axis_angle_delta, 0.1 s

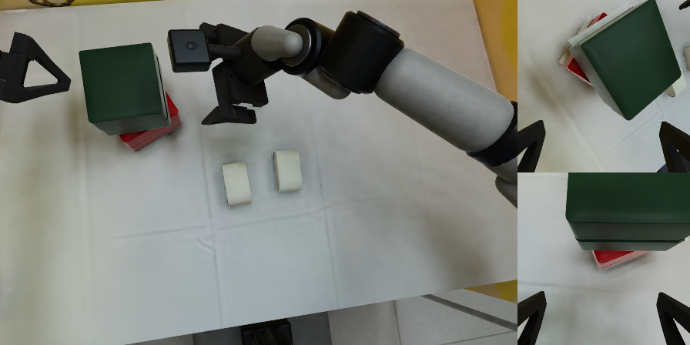R 452 117 142, -5 62 -78, 100 8 0, 89. L 462 317 211, 5 -47 -88, -44 -80 40, 89. Camera 262 121 627, 12 -14 -98, -12 -98 13

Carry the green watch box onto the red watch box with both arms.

done
